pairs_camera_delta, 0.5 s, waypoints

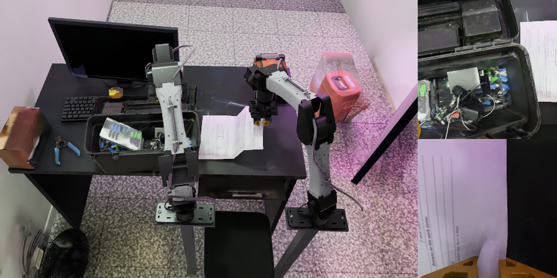R 200 -62 1298, 3 61 79, 100 1 -5, 8. L -113 -135 1101, 1 11 99, 100 6 -2, 94. Camera 1143, 0 -57 -82

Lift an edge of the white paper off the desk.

R: position x=+96 y=+14 z=+14 rotation rx=+2.1 ry=-2.0 rz=-0.3 grip=-8 | L: position x=+0 y=+0 z=+0
